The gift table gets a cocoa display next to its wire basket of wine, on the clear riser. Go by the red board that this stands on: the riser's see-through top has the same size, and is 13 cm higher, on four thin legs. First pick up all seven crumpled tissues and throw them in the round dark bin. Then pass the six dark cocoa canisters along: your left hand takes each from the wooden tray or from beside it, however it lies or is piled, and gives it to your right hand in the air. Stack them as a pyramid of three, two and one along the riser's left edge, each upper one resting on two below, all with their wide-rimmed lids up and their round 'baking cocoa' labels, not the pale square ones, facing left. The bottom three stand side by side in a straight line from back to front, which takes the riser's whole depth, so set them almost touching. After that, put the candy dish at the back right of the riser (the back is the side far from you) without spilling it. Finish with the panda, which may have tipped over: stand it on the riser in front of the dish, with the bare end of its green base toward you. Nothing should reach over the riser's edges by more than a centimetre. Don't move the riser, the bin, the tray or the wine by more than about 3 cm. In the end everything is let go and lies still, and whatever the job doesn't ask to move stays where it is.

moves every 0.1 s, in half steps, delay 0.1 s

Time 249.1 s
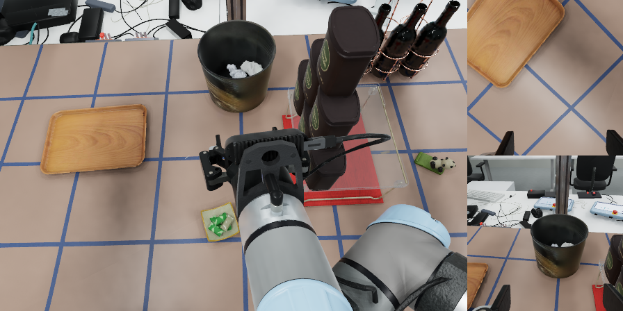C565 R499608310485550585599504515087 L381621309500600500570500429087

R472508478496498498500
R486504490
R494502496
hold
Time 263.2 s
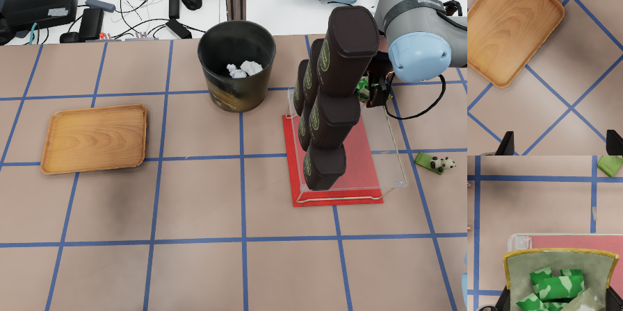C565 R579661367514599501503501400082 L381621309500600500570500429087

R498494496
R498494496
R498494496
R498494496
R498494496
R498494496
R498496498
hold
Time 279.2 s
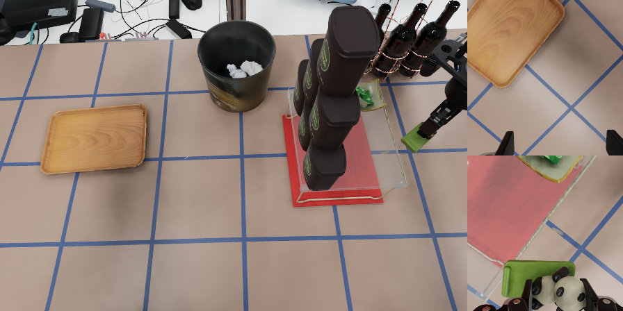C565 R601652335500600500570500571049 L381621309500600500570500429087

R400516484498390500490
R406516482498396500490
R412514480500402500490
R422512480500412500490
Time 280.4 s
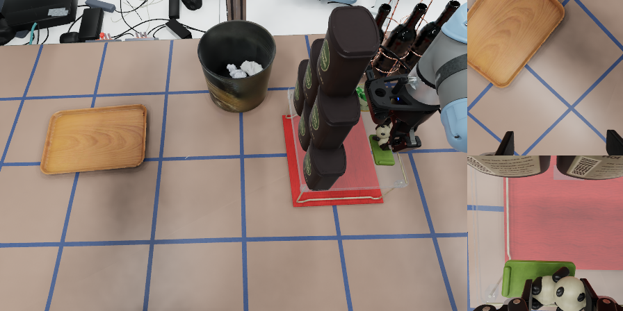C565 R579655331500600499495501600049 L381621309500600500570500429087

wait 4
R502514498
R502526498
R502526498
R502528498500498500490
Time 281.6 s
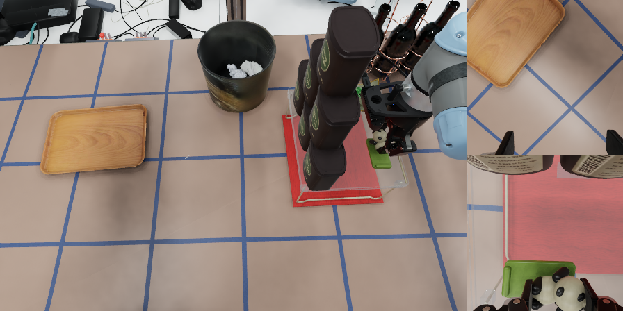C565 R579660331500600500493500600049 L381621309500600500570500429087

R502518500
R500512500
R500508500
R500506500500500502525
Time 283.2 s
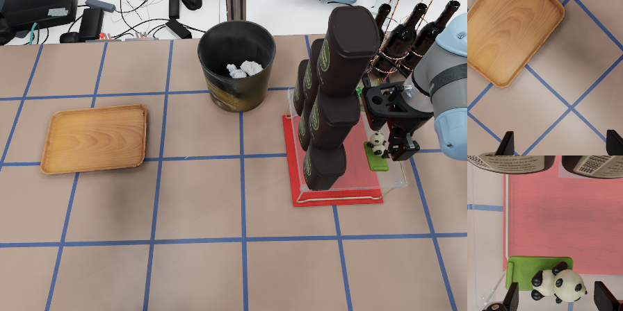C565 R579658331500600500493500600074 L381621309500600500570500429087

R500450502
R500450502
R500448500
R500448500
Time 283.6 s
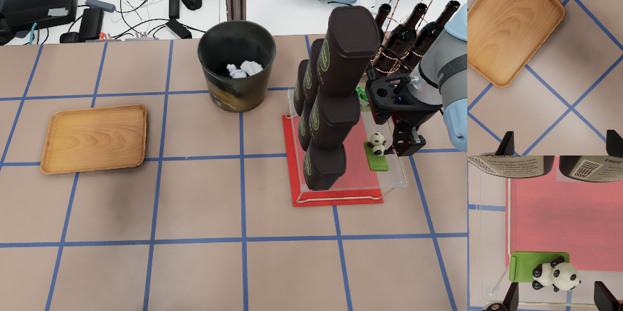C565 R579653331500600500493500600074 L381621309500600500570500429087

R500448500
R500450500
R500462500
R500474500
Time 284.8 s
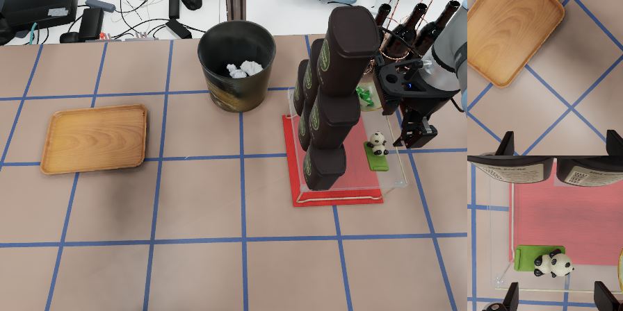C565 R579645331500600500493500600074 L381621309500600500570500429087

hold
hold
hold
hold
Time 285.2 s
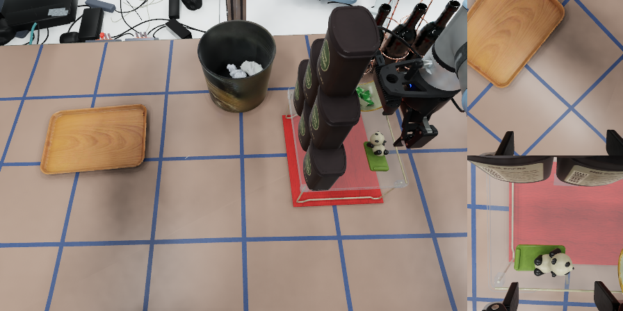C565 R580645331500600500493500600074 L381621309500600500570500429087

hold
hold
hold
hold
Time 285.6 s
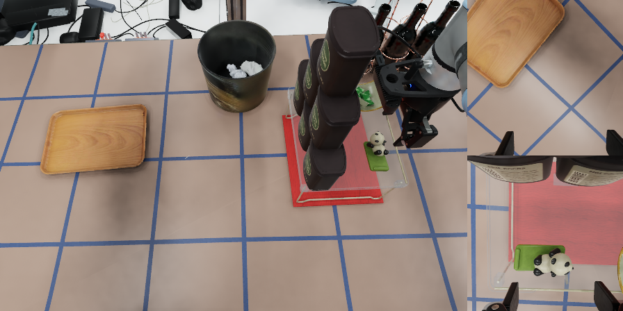C565 R580645331500600500493500600074 L381621309500600500570500429087

done
